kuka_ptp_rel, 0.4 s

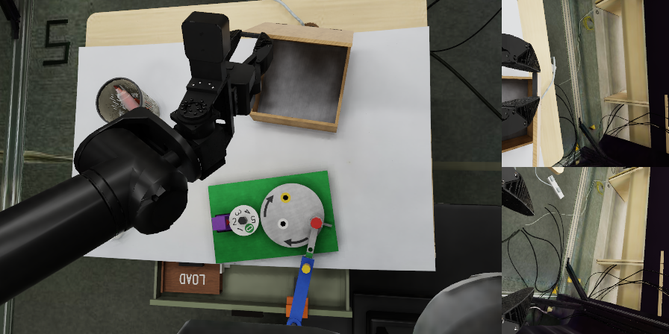R joints 8 -8 -19 -116 11 44 43, 486 -335 195, 79 22 -57, 27 -96 0, 92. L joints -28 92 -73 -127 79 -8 30, 423 330 242, 79 -13 -60, -16 -99 0, 32. Camera 147 216 865, 10 17 -98, 3 -99 -17

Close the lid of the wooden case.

L: PTP_REL {A1 4.71, A2 -0.65, A3 -6.07, A4 2.32, A5 -6.45, A6 -8.85, A7 0.59}
L: GRIP(17.9)
